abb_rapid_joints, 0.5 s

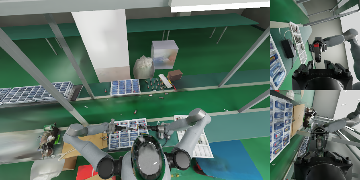R joints -148 -46 50 112 -35 -11 60, 331 -10 231, 19 98 0, -20 3 98, 17. L joints 153 36 -61 -96 -122 15 68, 317 49 230, -15 -99 -3, -24 0 97, 32. Camera -65 42 1298, 64 -4 -77, -9 -100 -3
T_ROB_R: MoveAbsJ [-148.2,-45.8,49.6,111.6,-34.6,-10.5,60.2], vmax, fine, tool0;
T_ROB_R: g_MoveTo 16.7;
T_ROB_L: MoveAbsJ [152.8,35.9,-61.0,-95.8,-122.2,15.4,67.6], vmax, fine, tool0;
T_ROB_L: g_MoveTo 31.7;

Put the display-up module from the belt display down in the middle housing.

T_ROB_R: MoveAbsJ [-149.7,-47.7,51.1,109.9,-36.2,-11.4,61.8], vmax, fine, tool0;
T_ROB_R: g_MoveTo 11.9;
T_ROB_L: MoveAbsJ [152.6,36.1,-60.7,-95.8,-122.4,15.2,67.8], vmax, fine, tool0;
T_ROB_L: g_MoveTo 32.5;
